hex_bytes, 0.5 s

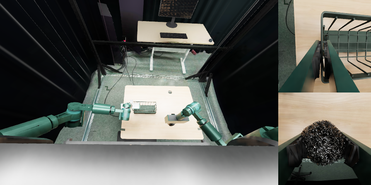R 296 836 167, 0 100 -1, 100 0 1, 48. L -42 837 314, 8 94 34, 100 -8 0, 6. Base. Camera 987, 2 88 48, 100 -2 0

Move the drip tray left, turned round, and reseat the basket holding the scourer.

80080080080080080070A84586381286781B815FFF800800800
